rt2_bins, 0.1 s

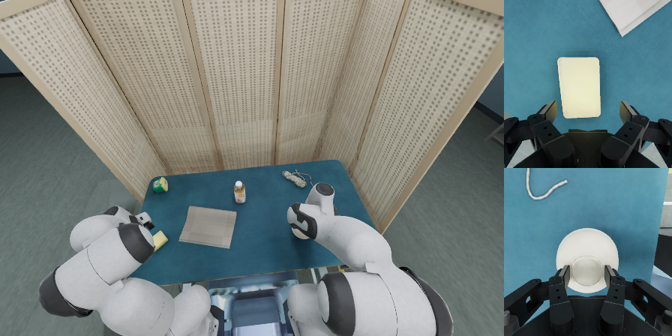R 357 -309 157, 4 3 -100, -100 2 -4, 47. L 375 515 83, 0 -6 -100, -78 -63 4, 85. Camera -50 -19 1123, 64 -4 -77, -10 -100 -3

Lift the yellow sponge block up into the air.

0 128 128 127 127 128 128 235 128 128 126 130 129 128 0
